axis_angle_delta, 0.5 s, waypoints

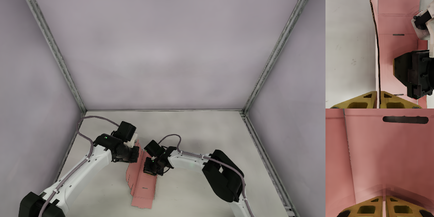R 295 112 16, 6 48 -87, -12 -87 -48, 0. L 300 171 166, 32 -16 -93, -16 -98 11, 1. Camera -73 42 861, 70 -2 -71, -1 -100 1

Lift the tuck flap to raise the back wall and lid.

right position: 0.2 -0.2 -0.1; rotation: -0.94 -0.05 -0.32 1.0
left position: 0.1 -2.5 0.3; rotation: 0.99 -0.11 0.13 7.7; gripper: 0.0
